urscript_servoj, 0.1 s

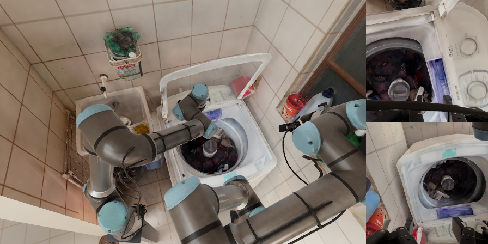R joints 27 -129 108 -77 -65 -69, 323 -395 1084, 43 7 -90, -15 99 1, 62. L joints 44 -68 97 -132 -78 42, 595 -44 812, 31 -2 -95, 95 6 31, 34. Camera -105 14 1737, 56 2 -83, 4 -100 0
servoj([0.4781, -2.2570, 1.8778, -1.3454, -1.1427, -1.2075]) # right
rq_move(74) # right
servoj([0.7665, -1.1903, 1.6866, -2.3069, -1.3544, 0.7349]) # left
rq_move(155) # left

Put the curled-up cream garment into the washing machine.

rq_move(73) # right
servoj([0.7970, -1.4666, 1.9039, -2.2485, -1.3291, 0.5243]) # left
rq_move(154) # left
